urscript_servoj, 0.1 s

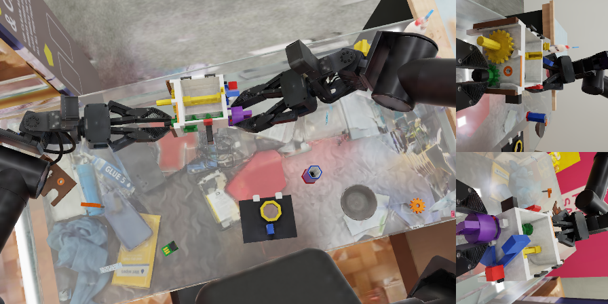R joints 73 -133 -34 -98 -84 -18 38, 417 -63 50, -2 87 -49, 97 -11 -23, 39. L joints -54 51 -76 -74 54 -19 -66, 437 92 51, -12 -95 -28, -99 12 0, 17. Camera 167 23 961, 20 -5 -98, -24 -97 0
servoj([1.2781, -2.3180, -0.5862, -1.7071, -1.4577, -0.3205, 0.6560]) # right
rq_move(159) # right
servoj([-0.9420, 0.8873, -1.3330, -1.2964, 0.9356, -0.3377, -1.1576]) # left
rq_move(214) # left

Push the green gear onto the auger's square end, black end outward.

rq_move(255) # right
servoj([-0.9378, 0.8967, -1.3325, -1.3087, 0.9356, -0.3372, -1.1462]) # left
rq_move(181) # left
